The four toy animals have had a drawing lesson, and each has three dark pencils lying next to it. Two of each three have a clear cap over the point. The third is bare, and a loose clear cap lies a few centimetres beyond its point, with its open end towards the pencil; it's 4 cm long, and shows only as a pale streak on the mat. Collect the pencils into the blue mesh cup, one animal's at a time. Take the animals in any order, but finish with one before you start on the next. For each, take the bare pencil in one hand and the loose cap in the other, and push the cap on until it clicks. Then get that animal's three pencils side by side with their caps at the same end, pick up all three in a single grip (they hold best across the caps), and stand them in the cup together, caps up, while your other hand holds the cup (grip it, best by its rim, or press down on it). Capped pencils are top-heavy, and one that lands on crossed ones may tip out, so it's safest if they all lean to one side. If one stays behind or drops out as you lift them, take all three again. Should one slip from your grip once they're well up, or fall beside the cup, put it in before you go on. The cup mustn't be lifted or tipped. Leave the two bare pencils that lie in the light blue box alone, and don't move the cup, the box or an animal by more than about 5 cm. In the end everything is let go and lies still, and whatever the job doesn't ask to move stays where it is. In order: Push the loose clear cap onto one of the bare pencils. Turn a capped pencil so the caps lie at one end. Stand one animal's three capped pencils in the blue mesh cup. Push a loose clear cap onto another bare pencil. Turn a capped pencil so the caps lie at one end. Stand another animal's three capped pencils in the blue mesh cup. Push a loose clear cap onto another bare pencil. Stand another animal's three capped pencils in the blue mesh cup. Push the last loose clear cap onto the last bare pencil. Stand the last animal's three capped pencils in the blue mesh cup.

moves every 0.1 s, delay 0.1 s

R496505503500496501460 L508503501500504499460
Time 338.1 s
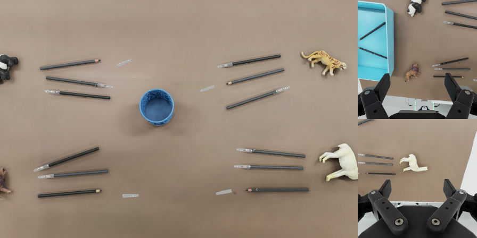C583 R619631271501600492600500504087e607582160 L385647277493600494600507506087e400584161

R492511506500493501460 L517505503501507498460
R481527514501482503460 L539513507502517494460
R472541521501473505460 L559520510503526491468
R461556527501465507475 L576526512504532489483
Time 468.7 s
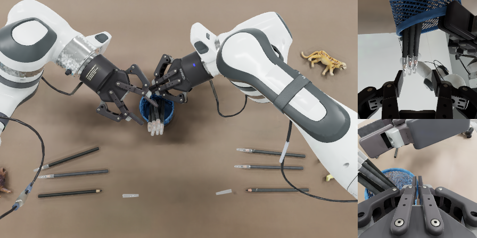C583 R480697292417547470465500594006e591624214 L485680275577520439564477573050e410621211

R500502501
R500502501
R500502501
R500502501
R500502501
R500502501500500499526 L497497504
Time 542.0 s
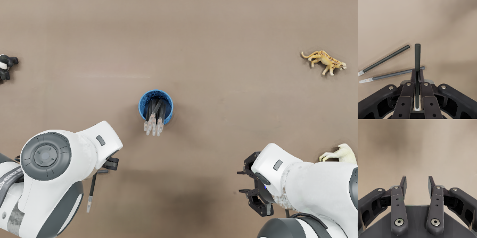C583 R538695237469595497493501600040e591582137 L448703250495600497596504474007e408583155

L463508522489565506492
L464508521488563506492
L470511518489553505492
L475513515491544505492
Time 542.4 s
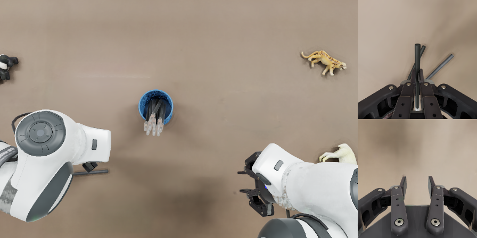C583 R539695237469595497493501600040e591582136 L437705256486599494560504420007e408584161

L484522510494528504492
L490529507496516503492
L495530506498509501492
L497529505498506501492
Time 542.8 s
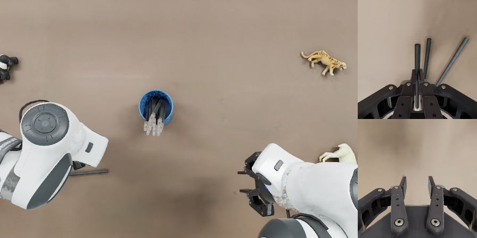C583 R539695237469595497493501600040e591582136 L433711258482598493537500407007e409585166

L496524503499505501492
L496518503499504501492
L496511502500503501492
L496505502500503501492
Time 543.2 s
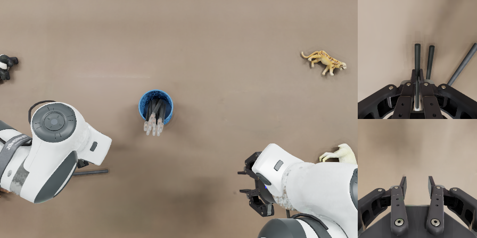C583 R539695237469595497493501600040e591582136 L433718259481598492535499406007e409587171

L496502502
L495501502
L495501502
L496501502
L497501501
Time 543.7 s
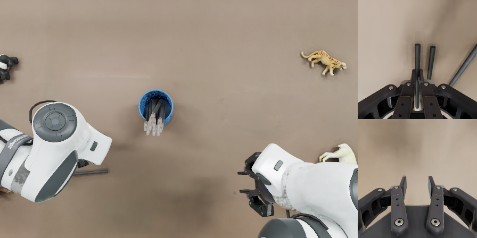C583 R539695237469595497493501600040e591582136 L433718259481598492535499406007e409587171

L498501501
L499502500
L499502500
hold
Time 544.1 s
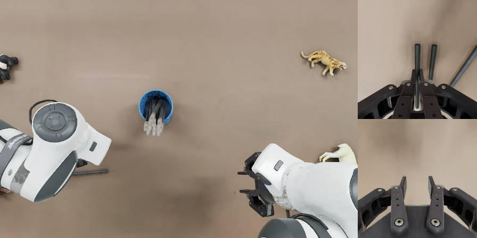C583 R539695237469595497493501600040e591582136 L432718260480598493533500406007e409587171

hold
hold
hold
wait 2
R498493505500499501492 L500499499500500500514
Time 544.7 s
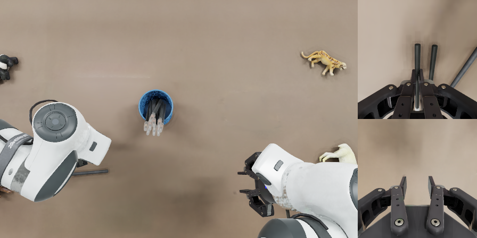C583 R539695237469595497493501600040e591582136 L432719260480598493533499406007e409588172

R497487509500499502492 L500499499500500500511
R494485522498497509492 L499492499500500500511
R492487534496494515500 L498485498
R486492548494491521500 L490477493501500498500
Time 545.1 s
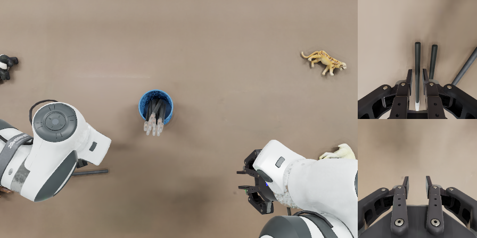C583 R537691240466594497492501600032e592582138 L432719260480598493533499406019e409587171

R481499559492490525500 L483469488501501497500
R474505566492489527500 L469469476502502492500
R469508569492489528500 L458473463503503488500
R463509569492490527500 L453480456504503486500
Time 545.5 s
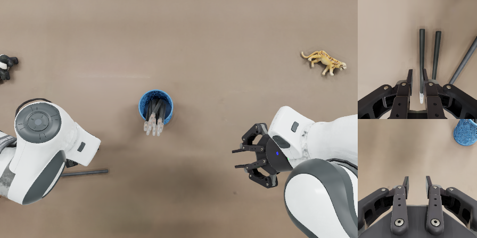C583 R533687253447584489484503599032e596582155 L426714260483598494530499404018e407586166

R458508567493491526500 L453486454505503485500
R451506566495492525500 L463494458504502487500
R446505564496492524500 L473500463504502489500
R436505561496493521500 L488505474503501493500
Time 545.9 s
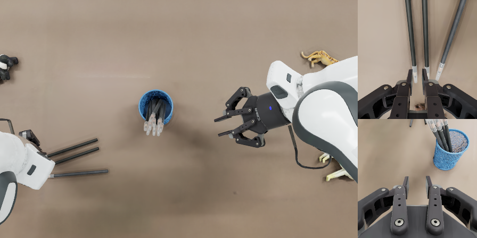C583 R522685271429567479475504597032e602590181 L410712250494600497525499403018e403582153

R427506559497494520500 L498507483502500495500
R420509553497495517500 L505504490501499496500
R416511547497496514500 L507499494501498496500
R427521534497498509500 L507497496501498496500
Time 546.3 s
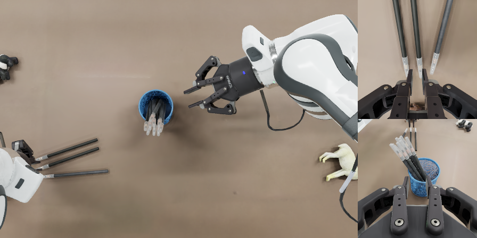C583 R506682285420554474470500595032e603602199 L406715245497600499523500403018e402582149

R440530522497499505500 L507496496501498496500
R460536512 L507496496500498496500
R473537507 L507496495500498496500
R486532505 L506496496500499497500
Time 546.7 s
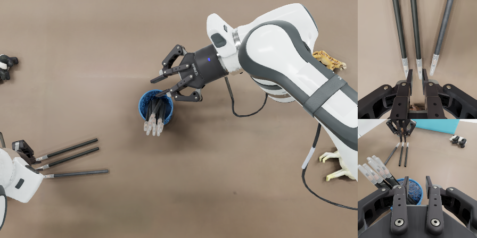C583 R485683292415544471467499594032e596616210 L407716245498600499524500403018e402582149

R492527504499501497500 L504496496
R495525504500501496500 L503496496
R496524503500501496500 L502496497
R496525502500501496500 L501497497
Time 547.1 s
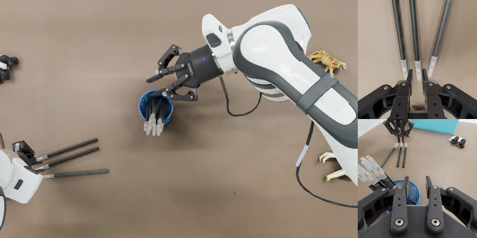C583 R484685293415544471467499595032e595618211 L408715245500600499525499403018e402582148

R496526501499501496500 L501498498
R496524500499500497500 L501500499
R497517500
R498508501
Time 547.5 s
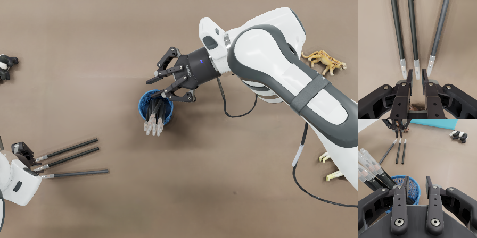C583 R483689293416546472468500595032e594619212 L408714244500600500525500403018e402582147

R500501502
R501497502
R501496501
R501498499
